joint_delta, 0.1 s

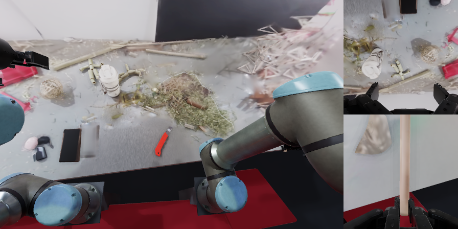R joints 8 -81 124 -134 -90 111, 199 -713 50, 0 0 -100, -20 -98 0, 15. L joints 73 -126 112 -104 -82 -14, 379 354 425, 49 1 -87, 0 100 1, 88. Camera 3 0 858, 44 -13 -89, -6 -99 11

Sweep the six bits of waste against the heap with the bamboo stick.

R503521505480495503485
